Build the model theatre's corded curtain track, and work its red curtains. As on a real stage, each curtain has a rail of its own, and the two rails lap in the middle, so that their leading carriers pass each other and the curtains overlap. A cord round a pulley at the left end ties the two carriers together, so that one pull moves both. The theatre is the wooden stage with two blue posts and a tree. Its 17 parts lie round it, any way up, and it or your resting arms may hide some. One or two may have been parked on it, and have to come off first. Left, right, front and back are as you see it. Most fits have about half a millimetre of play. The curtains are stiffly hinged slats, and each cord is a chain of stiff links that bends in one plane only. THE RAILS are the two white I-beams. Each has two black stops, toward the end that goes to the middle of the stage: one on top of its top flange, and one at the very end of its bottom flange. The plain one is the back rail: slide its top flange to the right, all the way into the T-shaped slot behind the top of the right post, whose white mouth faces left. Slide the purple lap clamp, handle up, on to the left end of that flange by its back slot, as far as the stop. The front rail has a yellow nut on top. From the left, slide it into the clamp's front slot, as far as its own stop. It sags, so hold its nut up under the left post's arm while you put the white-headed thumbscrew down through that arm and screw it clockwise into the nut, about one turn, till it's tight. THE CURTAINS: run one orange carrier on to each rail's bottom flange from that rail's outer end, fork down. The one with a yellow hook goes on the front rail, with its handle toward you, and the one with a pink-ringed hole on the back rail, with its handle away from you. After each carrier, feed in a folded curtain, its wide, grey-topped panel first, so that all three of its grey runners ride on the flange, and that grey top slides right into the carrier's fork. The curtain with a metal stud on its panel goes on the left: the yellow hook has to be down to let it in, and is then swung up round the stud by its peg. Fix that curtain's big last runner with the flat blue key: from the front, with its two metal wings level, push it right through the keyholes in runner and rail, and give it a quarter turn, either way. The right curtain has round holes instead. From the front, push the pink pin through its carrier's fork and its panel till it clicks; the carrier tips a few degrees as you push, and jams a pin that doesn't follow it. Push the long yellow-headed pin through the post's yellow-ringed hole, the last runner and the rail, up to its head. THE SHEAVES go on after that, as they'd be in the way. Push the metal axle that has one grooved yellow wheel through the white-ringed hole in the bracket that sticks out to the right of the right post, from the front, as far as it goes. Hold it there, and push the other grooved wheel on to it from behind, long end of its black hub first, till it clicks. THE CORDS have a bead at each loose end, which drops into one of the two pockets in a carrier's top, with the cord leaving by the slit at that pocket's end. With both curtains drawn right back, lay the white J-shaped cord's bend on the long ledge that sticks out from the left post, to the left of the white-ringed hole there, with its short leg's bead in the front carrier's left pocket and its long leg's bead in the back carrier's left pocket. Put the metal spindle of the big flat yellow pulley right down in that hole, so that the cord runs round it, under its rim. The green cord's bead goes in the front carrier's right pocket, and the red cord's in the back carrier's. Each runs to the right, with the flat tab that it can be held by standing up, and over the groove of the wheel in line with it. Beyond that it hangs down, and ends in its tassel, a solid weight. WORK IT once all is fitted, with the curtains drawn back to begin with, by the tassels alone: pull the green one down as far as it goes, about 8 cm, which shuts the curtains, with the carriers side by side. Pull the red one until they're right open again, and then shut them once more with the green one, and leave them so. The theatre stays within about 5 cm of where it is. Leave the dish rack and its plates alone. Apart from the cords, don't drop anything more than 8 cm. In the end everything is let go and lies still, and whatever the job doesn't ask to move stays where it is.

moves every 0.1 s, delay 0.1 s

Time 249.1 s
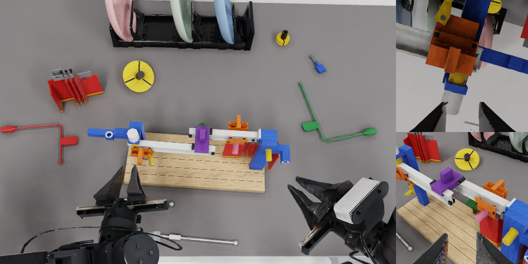C565 R548645295437540567576512564020 L472666304502524597405530494021

L494500504500495480500
L493499504500495479500
L493498505500494478500
L493498505500494478500
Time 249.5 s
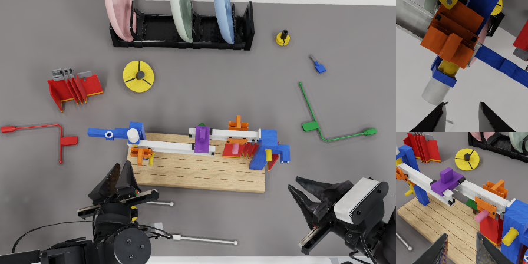C565 R548645295437540567576512564020 L470665306500523597416552487021

L493499505500494478500
L493499505500495477500
L493499505500495477500
L493498505501494477500
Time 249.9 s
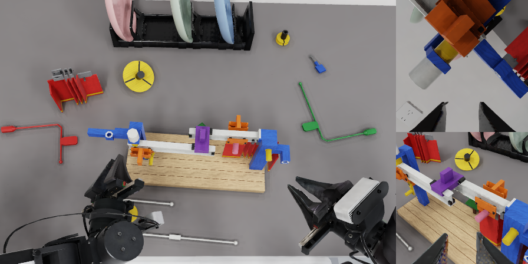C565 R548645295437540567576512564020 L467664308498523597434572482021

L493498507500494477500
L492498509500494477500
L492498511500493477500
L493497513499493477500
